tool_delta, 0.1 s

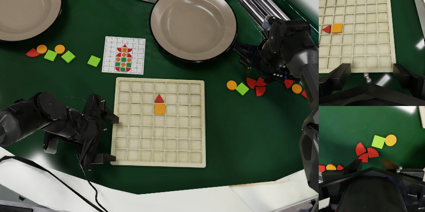R 283 809 407, 4 99 11, -88 -2 48, 38. L -65 822 240, 53 84 4, -3 7 -100, 76. Camera 865, 5 93 36, 100 -5 0

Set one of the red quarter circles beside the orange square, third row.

R491489504500504502501 L501498503501500500501
